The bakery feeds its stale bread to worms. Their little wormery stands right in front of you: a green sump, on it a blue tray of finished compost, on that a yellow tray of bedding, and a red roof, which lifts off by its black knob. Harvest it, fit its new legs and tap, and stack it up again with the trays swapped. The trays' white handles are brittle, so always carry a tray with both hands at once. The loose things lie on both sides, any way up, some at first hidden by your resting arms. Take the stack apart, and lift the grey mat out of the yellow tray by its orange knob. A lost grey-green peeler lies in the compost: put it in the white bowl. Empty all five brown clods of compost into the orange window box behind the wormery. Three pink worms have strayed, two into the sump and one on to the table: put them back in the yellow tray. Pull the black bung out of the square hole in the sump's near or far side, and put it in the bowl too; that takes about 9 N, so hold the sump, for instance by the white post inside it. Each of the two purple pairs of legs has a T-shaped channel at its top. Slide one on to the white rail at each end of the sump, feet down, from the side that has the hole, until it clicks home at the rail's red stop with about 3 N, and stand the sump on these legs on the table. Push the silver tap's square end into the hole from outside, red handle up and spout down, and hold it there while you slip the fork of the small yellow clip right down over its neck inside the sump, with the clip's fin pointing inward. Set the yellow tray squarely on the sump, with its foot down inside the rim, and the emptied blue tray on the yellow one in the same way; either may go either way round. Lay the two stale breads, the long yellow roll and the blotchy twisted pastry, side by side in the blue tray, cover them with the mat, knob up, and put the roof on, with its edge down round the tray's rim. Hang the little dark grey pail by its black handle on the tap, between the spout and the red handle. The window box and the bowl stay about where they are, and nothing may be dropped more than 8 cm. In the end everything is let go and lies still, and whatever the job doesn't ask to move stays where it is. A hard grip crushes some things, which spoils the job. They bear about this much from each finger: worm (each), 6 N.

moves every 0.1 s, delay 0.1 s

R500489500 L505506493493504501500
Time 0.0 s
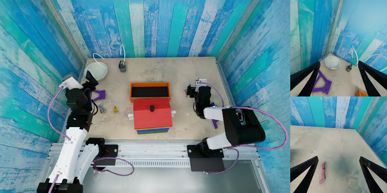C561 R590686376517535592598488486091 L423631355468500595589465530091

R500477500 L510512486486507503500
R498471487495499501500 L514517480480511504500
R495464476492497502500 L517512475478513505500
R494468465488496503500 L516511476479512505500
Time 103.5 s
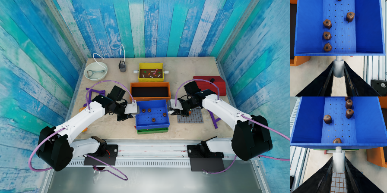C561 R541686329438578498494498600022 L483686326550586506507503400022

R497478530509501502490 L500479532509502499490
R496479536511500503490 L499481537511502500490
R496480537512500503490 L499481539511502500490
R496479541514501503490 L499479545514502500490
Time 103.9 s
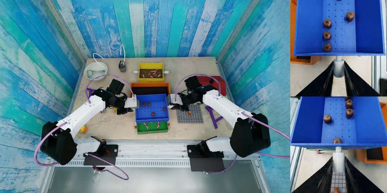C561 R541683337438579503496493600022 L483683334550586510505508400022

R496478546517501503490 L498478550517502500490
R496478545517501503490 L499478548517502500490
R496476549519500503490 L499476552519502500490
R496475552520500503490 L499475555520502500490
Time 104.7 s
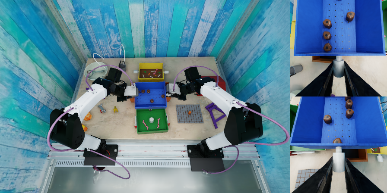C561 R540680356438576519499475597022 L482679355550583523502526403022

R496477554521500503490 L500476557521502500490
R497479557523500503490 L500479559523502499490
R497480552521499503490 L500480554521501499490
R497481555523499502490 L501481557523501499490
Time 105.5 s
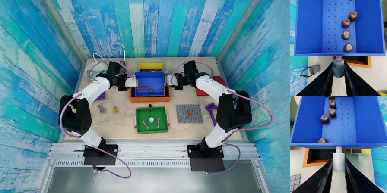C561 R539682378438570536500455589022 L481682377550577540501546411022

R498481544535498502490 L501480546535501500490
R498485533537498502490 L501484535537501499490
R498484520537498502490 L502483522537501499490
R498474515540498502490 L501472516540501500490
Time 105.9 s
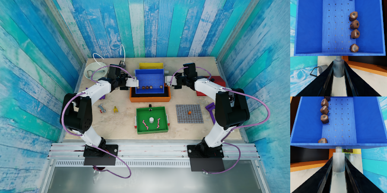C561 R540688383439563548500439579022 L482688383551567554501562421022

R497461514544498503490 L500458515544501500490
R498451513547498503490 L500448514547501500490
R499453509547499502490 L500452512547500500490
R500456506546500501490 L501455508546500500490
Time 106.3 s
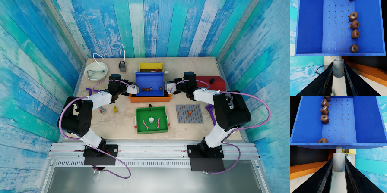C561 R540688381437547562500420560022 L482688380552550569501581441022

R499458504544500501490 L500457505543500500490
R500460503540500501490 L499459505539499500490
R500462504537500501490 L500461506536499501490
R500464504535500501490 L501462505534499501490
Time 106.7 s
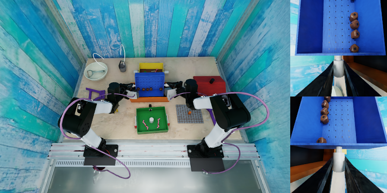C561 R540687379437530571500408539022 L482687378552531579501593463022

R499464502534500501490 L500463503532499501490
R499465500533500501490 L499463502532499500490
R499465500531500501490 L499464502530499500490
R499465502526500501490 L499464504525499500490
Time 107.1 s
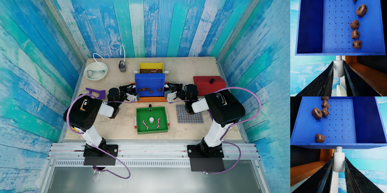C561 R540687377436518575500403524022 L482687376552518583501598478022

R499465503522500501490 L499464505521499500490
R499466503519500501490 L499464505518499500490
R500469503517500501490 L499468505516499500490
R500472503515500501490 L500471505514499500490
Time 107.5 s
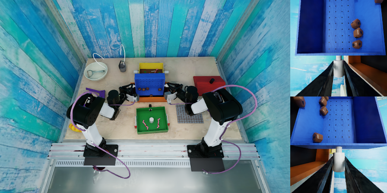C561 R540685378436513576500401517022 L482684376552513585501599485022

R500475503514500501490 L500473504513499500490
R500478502512500501490 L500476504511499500490
R500482502510500500490 L499480504509499500490
R500486501507500500490 L499485503506499500490
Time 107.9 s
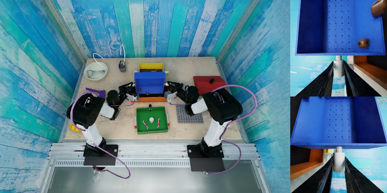C561 R540681378436507577501400509022 L482680377552506585500600493022

R500491501505500500490 L499490503504499500490
R499494501503500500490 L500494503
R499496501 L500496502
R500498501 L500498502
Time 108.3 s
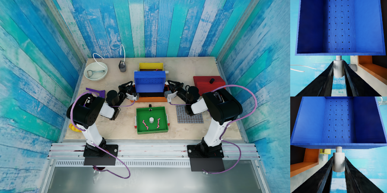C561 R540679378436504577501400505022 L482678377552503585500600496022

L499498503
L499498503
L499499502
hold
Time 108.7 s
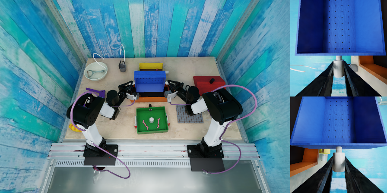C561 R540678378437503577501400505022 L482678377552502585500600497022

hold
hold
hold
hold
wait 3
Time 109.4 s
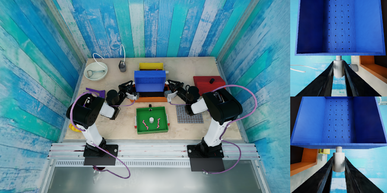C561 R540678378437503577501400504022 L482677377552502586500600497022

hold
R499500504491500500490 L499500505491500499490
R499498509483500500490 L499498510483500499490
R499495513477500499490 L501496513477500499490
R501495513473500499490 L503497514474502499490
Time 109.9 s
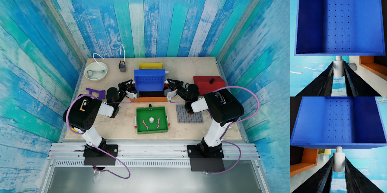C561 R539675382436508577502401512022 L481674381550510586499599489022

R501505510468500499490 L503507511469502498490
R501515507463500499490 L504517508465503498490
R501520503461500499490 L504521504463504497490
R502518500462500499490 L505519501463504497490
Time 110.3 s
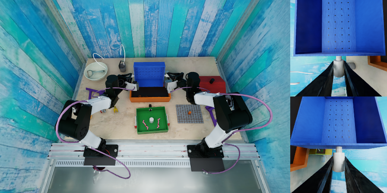C561 R539672389436526572501406534022 L481671388547531583499594466022

R503515497463500499490 L506517498464505496490
R504514495463500499490 L506517496465504496490
R504517490462501498490 L506520493464504495490
R505524486460501498490 L507527489462504495490
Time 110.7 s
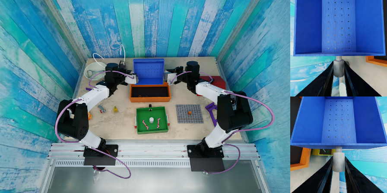C561 R538667392435542564501417555022 L480666391547549573500583444022

R504530481458501499490 L506533483460504495490
R504532477458501499490 L505535478459504496490
R504530471458501499490 L506533473459504495490
R505527468458501499490 L507530470460503495490
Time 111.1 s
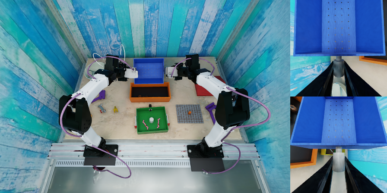C561 R538669392435558550501435576022 L480667391547568557500564424022

R505526465458501498490 L507530467460503495490
R505527463458501498490 L507530465460503494490
R505529458458502498490 L507533461459503494490
R506531454457502498490 L507535457459503494490
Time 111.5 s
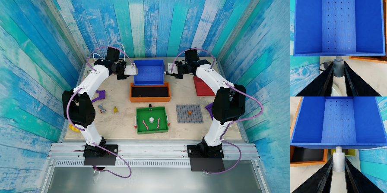C561 R538670388435569532499457590022 L480669387546580538501542409022

R506531452458502498490 L508535455459503494490
R506529454460502498490 L508533456462502494490
R506526457465502498490 L507530460466502494490
R506521463472502498490 L507526467473502494490
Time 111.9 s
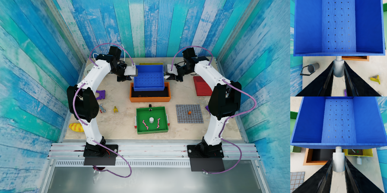C561 R538676382435575514499481598022 L480674380546587517502519402022

R506517470478502498490 L508522474480502494490
R506517476482502498490 L508522479484502493490
R505519478484502498490 L508523481485502494490
R505522479484502498490 L507526482485502494490
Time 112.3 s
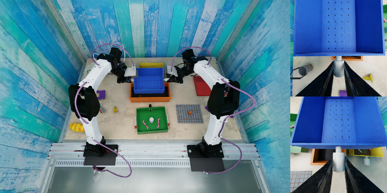C561 R538677380435575510499486599022 L480675378546588513501513401022

R505522479484502498490 L507527482485502494490
R506525478483502498490 L508529482485502494490
R506527478484502498490 L508532482486502494490
R506528478484502498490 L508532482486502494490
R506525480485502498490 L507530483487502494490
R505520482487502498490 L507524486488502494490
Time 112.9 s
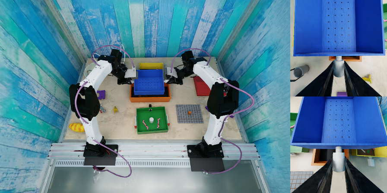C561 R538680378435576507499490599022 L480678377546588510502510401022

R505518483487502498490 L507522487488502494490
R505517483487503498490 L507522487489502494490
R505517483487503498490 L507522487489502494490
R505516483487503498490 L507520487489502494490
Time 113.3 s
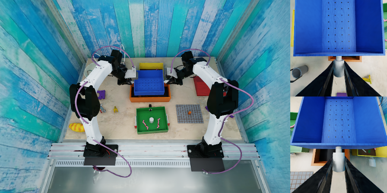C561 R538681378436576506499491600022 L480680377547588508502509400022

R504512485489502499490 L506515489491502495490
R502506488492501500490 L505506491494501495490
R501500491495501501490 L504500493496501496490
R499498494496500501490 L503496495498500497490
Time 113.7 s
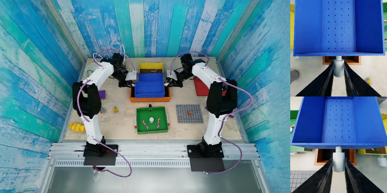C561 R539685375437578502500497600022 L481685375549587502501502400022

R499498495497500501490 L503495496498500497490
R499498496 L503495497
R499497497 L502495498
R499497498 L502495500
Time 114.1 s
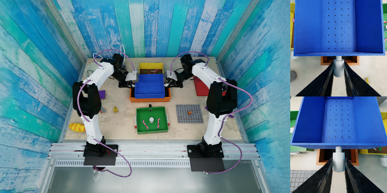C561 R539685374437578500500500600022 L481685374549587500501500400022

R499497500 L502495501
R499497501 L502495502
R499497501 L502496502
R499498502 L502496503
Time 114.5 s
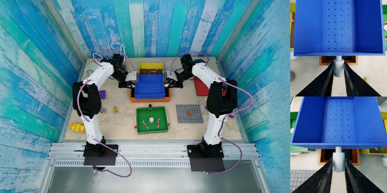C561 R539685374437578499500501600022 L481685373550587500501499400022

R499498502 L502496503
R499498502 L502496503
R499498502 L502496503
R499498502 L502497503
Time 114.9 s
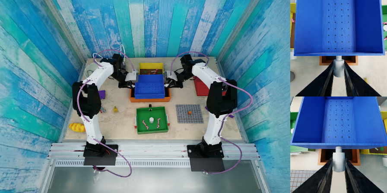C561 R539685374437578499500501600022 L481685373550586499500499400022

R499498502 L502497503
R499498502 L502497503
R499499502 L502497503
R499501502 L502500502
R499504502 L502503502
R499506502 L501505501
R499508501 L501507501
R500510501 L501509501
R500512501 L502510501
R500513501 L501512501
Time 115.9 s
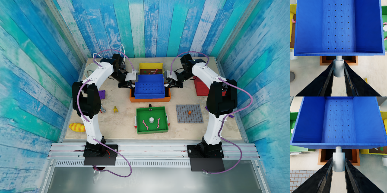C561 R539685374437578499500501600022 L481685374551586500500499400022

R499514500 L501513501
R499514500 L501511501
R499513500 L501510501
R499512500 L501509501
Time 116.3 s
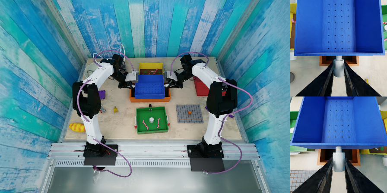C561 R539686374437578500500500600022 L481686374551586500500500400022

R499512500 L501509500
R499512500 L501509500
R499511500 L501508500
R499509500 L500506500
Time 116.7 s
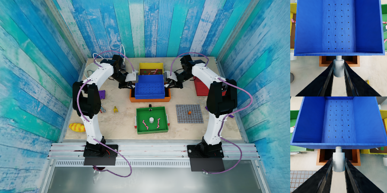C561 R539687374437578500500500600022 L481687374552586500500500400022

R499506500 L500503500
R500504500 L500502500
R500503500
R500503500
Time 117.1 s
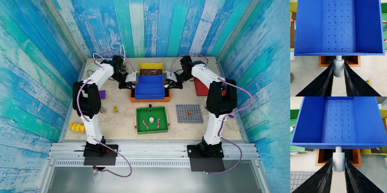C561 R539688374437578500500500600022 L481688374551586500500500400022

R500502500
R501502500
hold
hold
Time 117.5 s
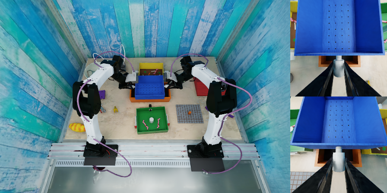C561 R539688374436577500500500600022 L481688374551586500501500400022

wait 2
R501501500500501499523 L500501500500500501523
R501501500500501499523 L500501500500500501523
R501501500500501499520 L499501500500500501520
R503502499 L495504498499500504500
R504502498499501497500 L494504497498500504500
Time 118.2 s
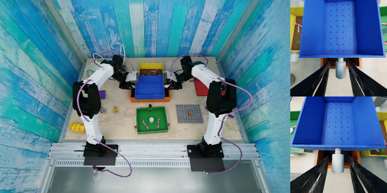C561 R538688375434576500500499600043 L483687375554584502501502400043

R504502498499501497500 L494504497498500504500
R507497499499501497500 L491499498499500504500
R510493499499501497500 L489494497499500504500
R519481500 L483481497499500504500
R527470499 L477468496499500503500
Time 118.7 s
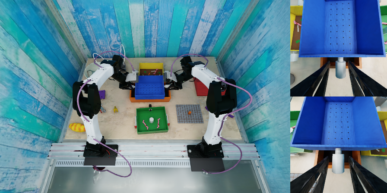C561 R539688374435576499500501600043 L482686374553585501501501400043

R535469492500506497500 L481460492501505505500
R539474481499512497500 L488459483501511506500
R539478468498516496500 L499462468501516508500
R538475468500519496500 L505466458501519509500
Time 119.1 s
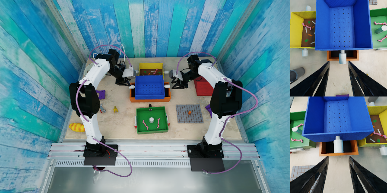C561 R550683370436577503510505599044 L479675376551586502496505400043

R531476479502517496500 L506473457500518509500
R532480484503518496500 L507473454502518509500
R534485485502519496500 L507474454505518508500
R532488485502518496500 L505477456505517508500
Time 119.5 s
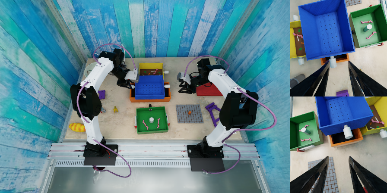C561 R559679362439578512527507596044 L484671365545589494479504402043

R534486484503519496500 L506485452504518508500
R534486483503519495500 L506492451503518509500
R532488484503518495500 L503496455502516509500
R534489483502519495500 L504498455503517509500
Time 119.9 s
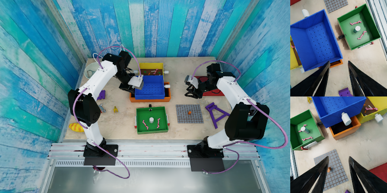C561 R569677355444580522545508589044 L490669353539591490462506408043

R536491481502519495500 L504500455504517509500
R534492483502518495500 L502501459504515508500
R534494481501518495500 L504505462506516508481
R534496478500519495500 L505510466507517507481
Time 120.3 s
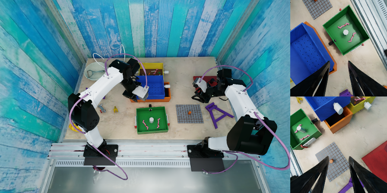C561 R578676350450581531561506579044 L494671339531594484447503415035

R532498478500517496500 L504511472507515506489
R533500476499518495488 L506516476508517505500
R533503475499518495488 L505520479509517505500
R530505476498517495493 L504519483510516504500
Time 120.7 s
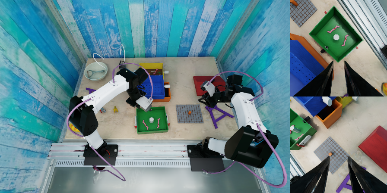C561 R588677343459582540575505566033 L498679329521596481434500425025

R530509475498518495500 L505521484510517504500
R531512475498518495500 L506523486510517503500
R528512477498517496500 L505521489510516503500
R529514478498517495500 L505521490509515503500
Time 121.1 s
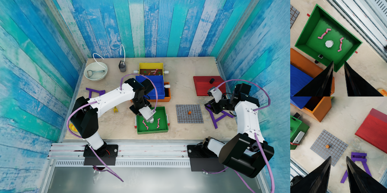C561 R597682336468584544586507550032 L500688321513597481423498436025

R530517480499518494500 L505521493509515503500
R527516483500516494500 L502519495508513503500
R530517485501517493500 L500519498506509502500
R532517487501518492500 L499519501505505502500
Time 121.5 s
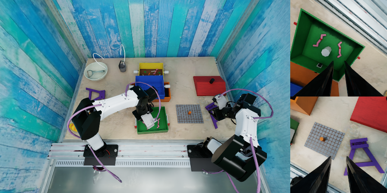C561 R603689329475586545593509535032 L503694318510598485416501445025

R530516488501517492500 L498518502504503502500
R528515491501515492500 L498516501503503502500
R526512494501514491500 L498513501503503502500
R525511495501513491500 L497510501503502502500
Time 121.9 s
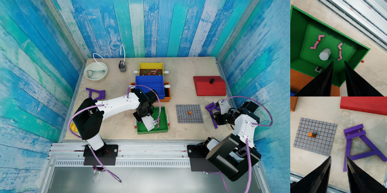C561 R609696324484587547598508519032 L503698317510598486416501446025

R522506497502510492500 L497508501502502502500
R519504501502507492500 L496507501502502502500
R516504504502504493500 L495505501502502503500
R513505505502503493500 L494505500502502503500
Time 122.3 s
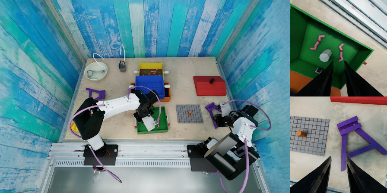C561 R612699323489587548599506511032 L504699318511598487416503447025

R512506505501502494500 L494504500501502503500
R511503504501502494500 L494504500501502503500
R510503505501502495500 L495503500501502503500
R509503505501501495500 L496503500
